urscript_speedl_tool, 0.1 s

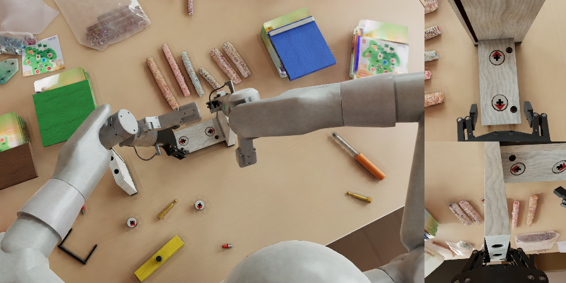R 24 960 393, -17 87 47, -94 0 -34, 20. L -88 1062 319, 47 86 18, 34 1 -94, 69. Camera 1126, 0 96 28, 100 0 0

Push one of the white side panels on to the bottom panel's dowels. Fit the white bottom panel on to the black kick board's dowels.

speedl(in_tool([0.000, 0.000, 0.000, 0.00, 0.00, 0.00]), a=5) # right
rq_move(255) # right
speedl(in_tool([-0.007, -0.003, 0.005, 0.00, -0.03, 0.04]), a=5) # left
rq_move(13) # left
